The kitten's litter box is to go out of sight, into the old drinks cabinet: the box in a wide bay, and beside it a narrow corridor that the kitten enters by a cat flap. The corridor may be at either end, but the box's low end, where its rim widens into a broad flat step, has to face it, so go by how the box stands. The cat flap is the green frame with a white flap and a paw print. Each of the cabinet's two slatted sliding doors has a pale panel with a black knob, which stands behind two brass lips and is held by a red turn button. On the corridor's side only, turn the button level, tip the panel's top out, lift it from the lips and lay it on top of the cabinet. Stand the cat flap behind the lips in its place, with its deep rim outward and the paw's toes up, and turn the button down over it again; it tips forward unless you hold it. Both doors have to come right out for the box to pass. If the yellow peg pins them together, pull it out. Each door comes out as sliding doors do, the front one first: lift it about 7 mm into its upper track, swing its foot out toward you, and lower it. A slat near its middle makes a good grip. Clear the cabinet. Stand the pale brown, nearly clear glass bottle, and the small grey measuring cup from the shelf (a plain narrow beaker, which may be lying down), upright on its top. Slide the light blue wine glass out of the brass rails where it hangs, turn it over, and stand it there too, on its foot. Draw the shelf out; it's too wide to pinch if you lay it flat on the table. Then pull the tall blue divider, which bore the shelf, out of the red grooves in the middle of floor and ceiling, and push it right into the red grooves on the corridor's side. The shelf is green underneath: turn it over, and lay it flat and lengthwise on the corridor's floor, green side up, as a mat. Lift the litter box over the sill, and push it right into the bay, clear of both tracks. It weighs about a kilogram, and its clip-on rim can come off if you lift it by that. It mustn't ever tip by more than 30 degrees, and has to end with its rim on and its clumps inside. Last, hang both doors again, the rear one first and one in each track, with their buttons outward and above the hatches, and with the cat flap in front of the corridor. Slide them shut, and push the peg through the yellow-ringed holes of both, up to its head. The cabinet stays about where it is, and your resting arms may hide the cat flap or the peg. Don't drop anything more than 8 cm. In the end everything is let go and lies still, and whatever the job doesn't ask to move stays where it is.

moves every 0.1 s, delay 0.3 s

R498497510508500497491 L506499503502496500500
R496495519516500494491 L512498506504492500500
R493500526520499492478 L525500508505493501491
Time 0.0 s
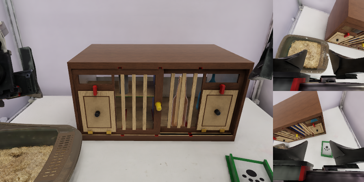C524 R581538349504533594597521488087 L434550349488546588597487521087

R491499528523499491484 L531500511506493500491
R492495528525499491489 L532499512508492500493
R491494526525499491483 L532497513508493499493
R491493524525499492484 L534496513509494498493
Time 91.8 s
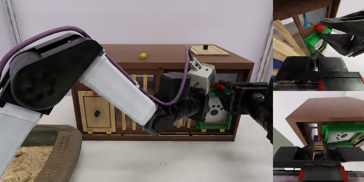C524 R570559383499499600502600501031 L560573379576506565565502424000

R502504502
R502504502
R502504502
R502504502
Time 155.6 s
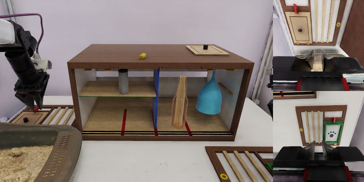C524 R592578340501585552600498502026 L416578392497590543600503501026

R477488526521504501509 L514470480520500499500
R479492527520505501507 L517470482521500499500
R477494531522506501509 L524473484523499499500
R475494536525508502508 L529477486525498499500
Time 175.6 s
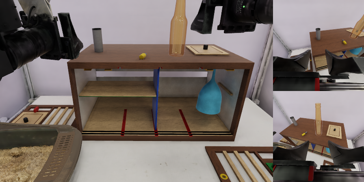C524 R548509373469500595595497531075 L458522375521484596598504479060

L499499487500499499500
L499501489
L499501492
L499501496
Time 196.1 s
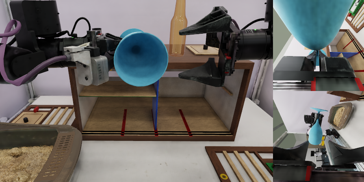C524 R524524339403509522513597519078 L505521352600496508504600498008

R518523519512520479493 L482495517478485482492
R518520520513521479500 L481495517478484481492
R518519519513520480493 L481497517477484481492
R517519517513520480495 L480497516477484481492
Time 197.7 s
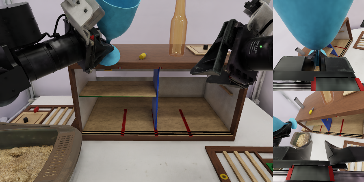C524 R542536353455524586584543532047 L487522364569478569566556451008

R523508516517523484493 L482492511479484481492
R521509514516521484500 L481493510479484481492
R519511512515520485493 L482492510481485481492
R517514511514519484495 L484490510482486481492
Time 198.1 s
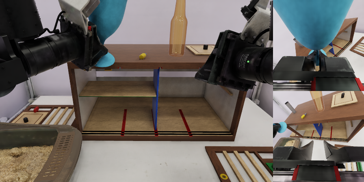C524 R546538356474515595595524522039 L483524367556486581580536451008

R514515508510515487495 L492488523485488482492
R510516507507512489500 L500487535488490484492
R508511504504509493500 L503491537491492488492
R505509502502506495500 L505498540495494493492
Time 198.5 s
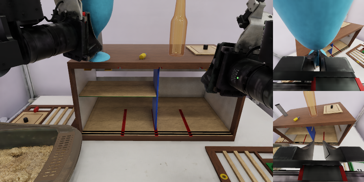C524 R550540358490502599599508510032 L479522369544493589589515457008

R504506500501504497500 L507496540499496495492
R502509500499503498500 L511490545503497496492
R501512499498502497500 L508485537505498496492
R500514499498501497500 L509483537506498495492
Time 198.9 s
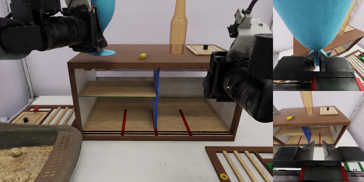C524 R552541360497498600600500503031 L481522379538500592592504462008

R500513499498501497500 L510480538506499495492
R500510500 L513479543507499495492
R500504500 L512483542506500495492
L510486536505500496492
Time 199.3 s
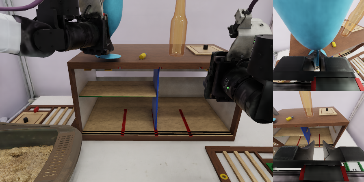C524 R552542360498498600600499501031 L484526389536503593593504464008

L506482525506500495492
L503482516507500495492
L501487509507500494492
L500493507507500495492
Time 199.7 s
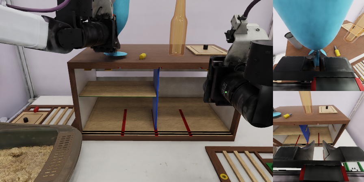C524 R552544360499499600600497501031 L488527400535504594594504465008

L500500507505500496492
L500506506503500497492
L500509506502500498492
L500509506502500498492
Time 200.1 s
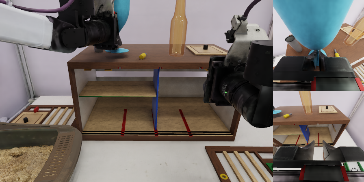C524 R552544360499499600600497501031 L488525402535499594594503465008

L500510506
L500510506
L499509506501500498492
L499506506
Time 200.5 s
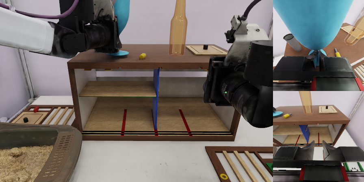C524 R552544360499499600600497501031 L488528402535499594594503465008

L499503506
L499502506
L499502506
L499503506
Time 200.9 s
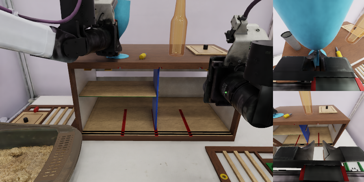C524 R552544360499499600600497501031 L488530402535500594594503465008

L499503505
L500502503
hold
hold
L500502499
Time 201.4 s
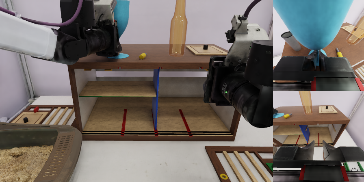C524 R553544360499498600600497501031 L488530403535498594594502465008

hold
L500502499
hold
L500502499
L500502499
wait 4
L500502500499500500532
L500502500499500500532
L500502500499500501528
hold
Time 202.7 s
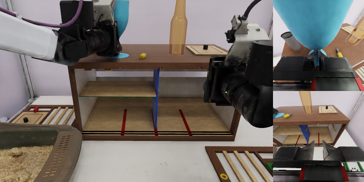C524 R553544360499498600600497501031 L488530404535497594594502465010

hold
L500498500
L500497500
L495497489
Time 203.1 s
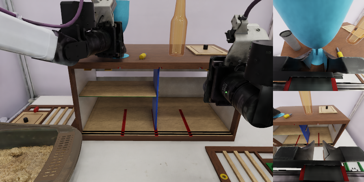C524 R553544360499498600600497501031 L488531403535498594594502465039

L490497477
L485496464500499501500
L482491455
L485491459500499501500
L485491459
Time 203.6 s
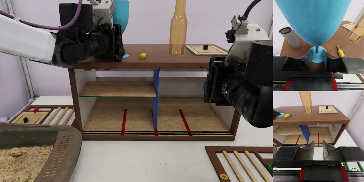C524 R553544360499498600600497501031 L487533401535500594594502465039

L486493459
L486498462500499502500
L484496460503500505500
L483494460507501508500
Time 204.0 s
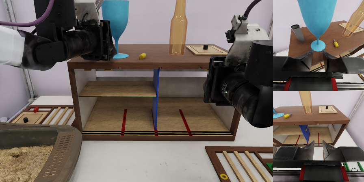C524 R553544360499498600600497501031 L481529388536499593593502464039

L486496466507501508500
L488501477511502513500
L490508488514503517500
L491519496515504522500
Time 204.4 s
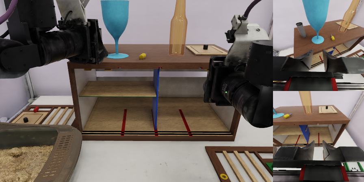C524 R553544360499498600600497501031 L477528376537497593593505463039

L492517498518505524500
L490508500521506523500
L490502499524506522500
L491500498525507522500
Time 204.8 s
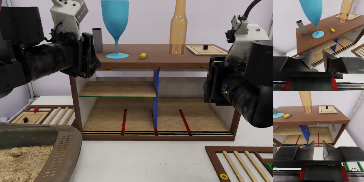C524 R553544360499498600600497501031 L473534371541497591589522461039

L492499497525508522500
L492499497525508523500
L492499497526508523500
L493502497525508524500
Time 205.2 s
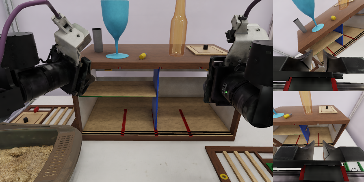C524 R553544360499498600600497501031 L469543371547495588579546460039

L494505498525508524500
L494506498524508524500
L494505497525508524500
L494505496525508524500
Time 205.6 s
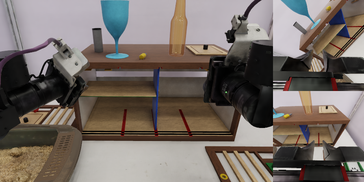C524 R553544360499498600600497501031 L465548371554492584564568465039

L495504496526508524500
L495505496525508525500
L494504496526508525500
L493504495526508526500
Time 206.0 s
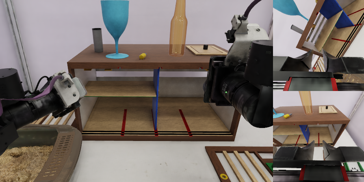C524 R553544360499498600600497501031 L462556371561493579545585473039

L493505495526508526500
L496509501524507525500
L499511507522506524500
L510507516516504517500
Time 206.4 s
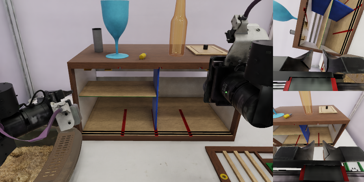C524 R553544360499498600600497501031 L458563371567496574523596485039

L517497521513502511500
L521485525512501506500
L519483524510500503500
L512490522506497502500
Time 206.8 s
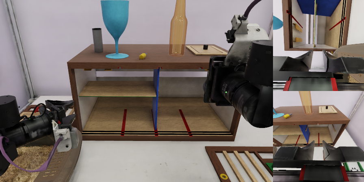C524 R553544360499498600600497501031 L457572373571503570503600493039

L506492516505496501500
L506493514504497501500
L506493512504498501500
L508491513504498500500
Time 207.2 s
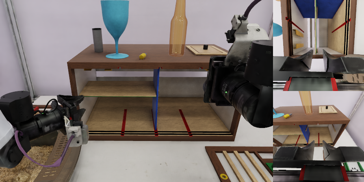C524 R553544360499498600600497501031 L463571378573501568500600498039

L509492513504499500500
L509493512503499500500
L508493512503499500500
L506493511503498500500
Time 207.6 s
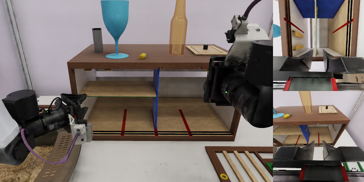C524 R553544360499498600600497501031 L465570380573501568499600499039

L505494509503498500500
L503496507
L502495507
L501494506503498500500
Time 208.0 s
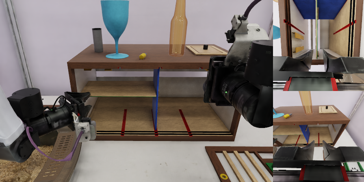C524 R553544360499498600600497501031 L467570382573500568500600500039

L502494506
L501494505
L501495504
L500495502
